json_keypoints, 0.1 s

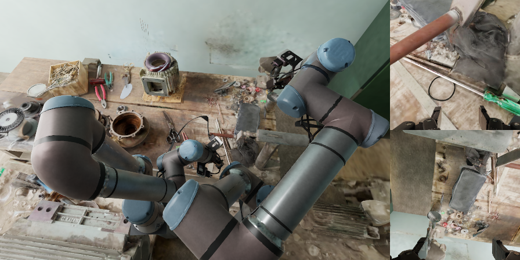R 367 -308 424, 48 -2 -87, 0 100 -2, 87. L 244 -76 77, 27 -40 -87, -83 -56 0, 54. Camera -160 26 1009, 52 0 -85, -3 -100 -2
{"right": {"points": [309.3, -306.1, 528.8, 367.4, -362.1, 425.0, 367.4, -254.7, 422.7]}, "left": {"points": [211.2, -27.9, 182.4, 212.7, -97.0, 77.5, 274.4, -55.3, 77.3]}}

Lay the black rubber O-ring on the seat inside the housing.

{"left": {"points": [221.1, -35.7, 167.1, 226.0, -104.6, 63.4, 282.2, -68.0, 63.4]}}
